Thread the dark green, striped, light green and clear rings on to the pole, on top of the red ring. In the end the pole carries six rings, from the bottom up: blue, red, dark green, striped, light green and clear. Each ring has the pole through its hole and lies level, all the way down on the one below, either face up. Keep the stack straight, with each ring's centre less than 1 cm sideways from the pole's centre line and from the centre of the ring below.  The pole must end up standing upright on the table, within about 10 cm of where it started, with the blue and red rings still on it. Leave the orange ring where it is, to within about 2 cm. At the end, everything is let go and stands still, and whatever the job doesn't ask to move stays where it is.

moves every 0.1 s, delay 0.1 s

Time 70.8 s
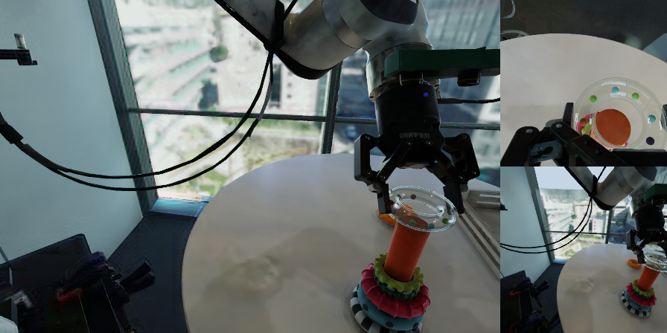C528 R553556322499574433400500502083e447467330

R501499502
R501499501
R501499501
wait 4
R501502500
R501503499498500501490
R501506499
R501508499
R501510499
R501511499
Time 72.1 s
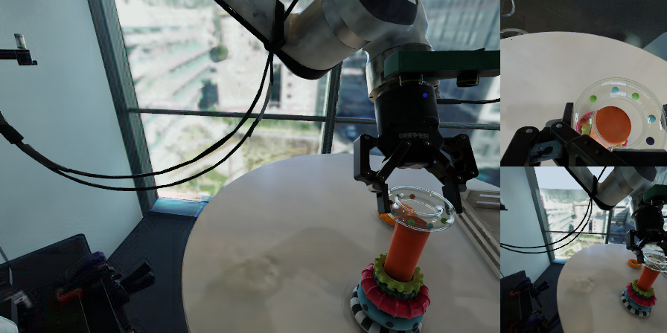C528 R553556322499574433400500502083e447467330

R502512499
R502512499
R503513499
R503513499
R504519499
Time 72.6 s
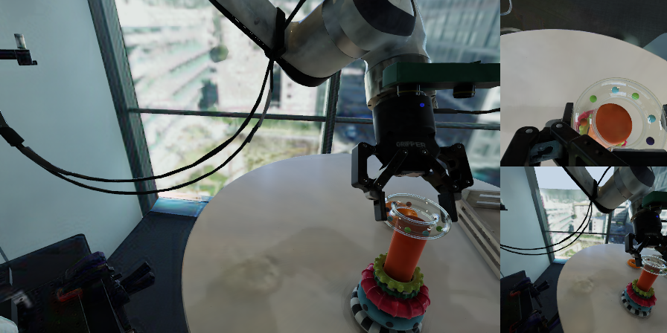C528 R553559322498574432400498501083e448468331

R503524499
R503531499
R502535499
R501535499
R500532498
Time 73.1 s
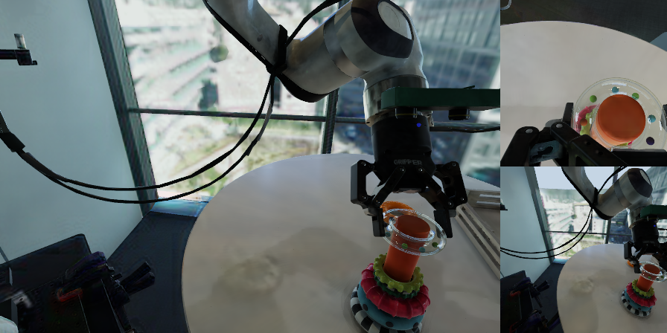C528 R554567322498574432400498500083e450471332

R500526498
R500518498500501497490
R500515498500501497490
R500513498500501497490
R499514498499502497490
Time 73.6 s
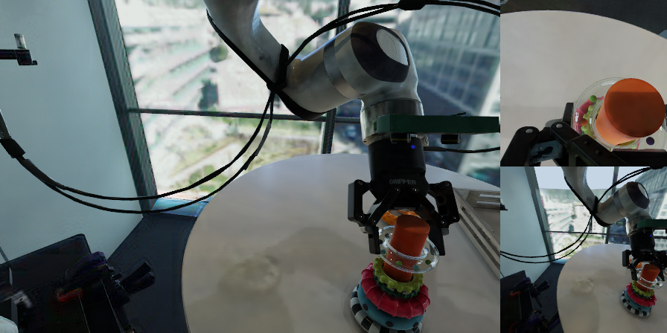C528 R554574322498574433400497500083e452474332

R499515497499502497490
R499517497
R500517498
R500513498
R500510498
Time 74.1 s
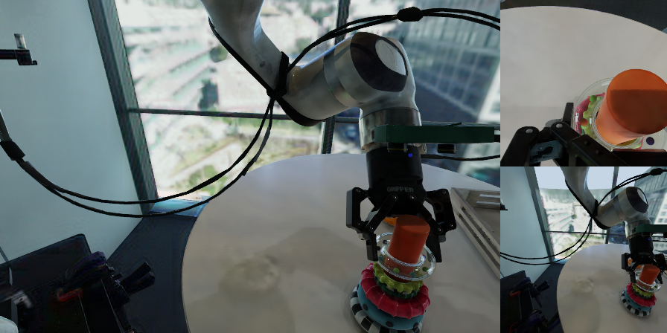C528 R554578322498574432400498501083e453475333

R500507498
R500505497
R500504497
R500503497
R500502498
